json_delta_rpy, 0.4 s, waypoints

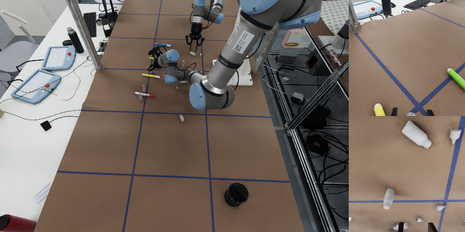R 287 -95 123, 11 59 -80, -99 12 -5, 40. L 587 23 52, 54 -47 -70, -65 -76 0, 47. Camera 383 1114 1006, 2 -57 -82, -100 -3 0

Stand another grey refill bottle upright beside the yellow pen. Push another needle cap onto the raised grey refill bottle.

{"right": {"position": {"x": -58.5, "y": -72.5, "z": -48.5}, "rotation": {"roll": -29.9, "pitch": 4.6, "yaw": 2.2}, "grip": 0.45}, "left": {"position": {"x": -39.6, "y": 71.3, "z": 33.4}, "rotation": {"roll": 15.3, "pitch": 7.1, "yaw": -0.9}}}
